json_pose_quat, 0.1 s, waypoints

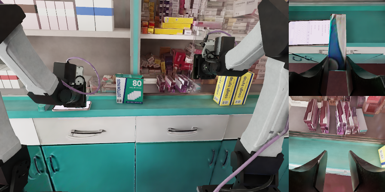R 473 -286 155, 95 12 -28, 12 -99 -1, 40. L 403 224 51, 90 2 -43, 1 -100 -2, 29. Camera -250 8 406, 89 -8 -44, -7 -100 3
{"right": {"position": [0.473, -0.286, 0.155], "rotation": [0.040, -0.798, -0.047, -0.599], "gripper": 0.040}, "left": {"position": [0.403, 0.224, 0.051], "rotation": [0.010, -0.844, 0.000, -0.536], "gripper": 0.029}}

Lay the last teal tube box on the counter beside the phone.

{"right": {"rotation": [0.040, -0.797, -0.046, -0.601]}, "left": {"position": [0.414, 0.258, 0.066], "rotation": [-0.021, -0.823, 0.042, -0.566], "gripper": 0.022}}
